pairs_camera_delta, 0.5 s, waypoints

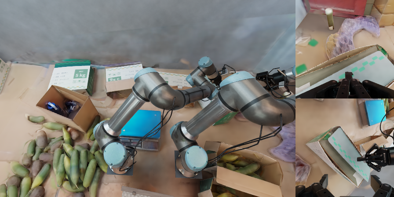R 693 -87 1014, -50 21 84, -75 -59 -30, 88. L 548 -77 1152, 63 49 60, -18 84 -50, 1. Camera 1272, -1 -51 -86

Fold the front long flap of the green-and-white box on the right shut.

R: position x=+0 y=+0 z=-1 rotation rx=-0.1 ry=-0.1 rz=+0.1 | L: position x=+4 y=+0 z=+4 rotation rx=-0.1 ry=-0.2 rz=+0.0 grip=-1
